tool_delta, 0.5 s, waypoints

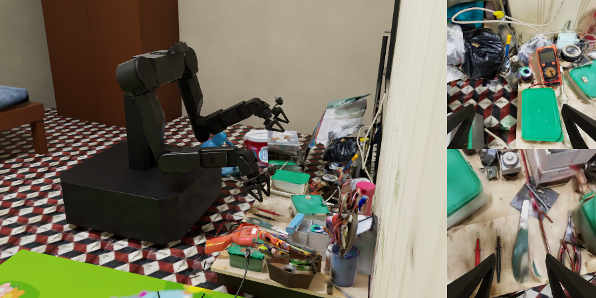R 163 746 1487, 44 85 -29, -55 0 -83, 59. L 289 567 1875, 82 53 -20, -33 16 -93, 99. Base. Camera 878, 0 34 94, 100 0 0

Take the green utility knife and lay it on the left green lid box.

R432504555499506501501 L500500500500500500500
